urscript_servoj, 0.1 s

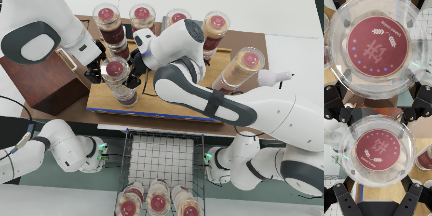R joints 78 -14 -21 -115 23 135 -45, 292 148 388, -3 65 -76, 100 1 -2, 86. L joints -53 -41 13 -121 1 87 50, 291 224 398, -1 -17 -99, -100 -3 1, 84. Camera 2 -1 970, 27 -2 -96, 8 -100 4
servoj([1.3637, -0.2422, -0.3658, -2.0045, 0.4051, 2.3623, -0.7788]) # right
rq_move(6) # right
servoj([-0.9326, -0.7208, 0.2352, -2.1193, 0.0242, 1.5252, 0.8670]) # left
rq_move(12) # left

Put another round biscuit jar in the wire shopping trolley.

servoj([1.3604, -0.3459, -0.2691, -2.1147, 0.3454, 2.4343, -0.6456]) # right
rq_move(33) # right
servoj([-0.9529, -0.8079, 0.1702, -2.1703, -0.0407, 1.5060, 0.7970]) # left
rq_move(41) # left
